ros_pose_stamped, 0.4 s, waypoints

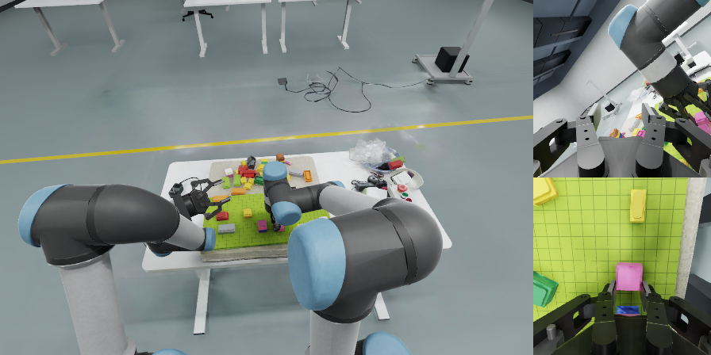R 474 -35 87, 0 0 -100, -100 -2 0, 29. L 492 138 278, 44 -90 0, -67 -33 -67, 50. Camera -100 12 946, 69 -2 -72, -6 -100 -3
right_pose: {position: {x: 0.4743, y: -0.0347, z: 0.0867}, orientation: {x: 0.713, y: -0.701, z: 0.001, w: 0.001}}
right_gripper: {position: 0.0294}
left_pose: {position: {x: 0.4920, y: 0.1380, z: 0.2779}, orientation: {x: 0.426, y: -0.564, z: 0.695, w: 0.133}}
left_gripper: {position: 0.0501}

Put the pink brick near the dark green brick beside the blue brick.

right_pose: {position: {x: 0.4744, y: -0.0343, z: 0.0866}, orientation: {x: 0.713, y: -0.701, z: 0.001, w: 0.001}}
right_gripper: {position: 0.0502}
left_pose: {position: {x: 0.4920, y: 0.1380, z: 0.2777}, orientation: {x: 0.426, y: -0.564, z: 0.695, w: 0.133}}
left_gripper: {position: 0.0502}
